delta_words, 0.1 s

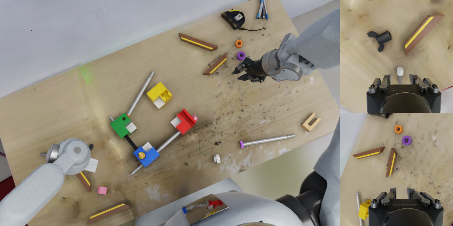R 225 1100 377, -36 92 14, 77 38 -51, 25. L -384 1181 107, -40 91 10, -24 0 -97, 44. Camera 1239, 0 98 22, 100 0 0

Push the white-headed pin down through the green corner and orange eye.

R right 0 tipaway 0 open 1 L left 11 down 17 near 2 tipaway 0 close 1
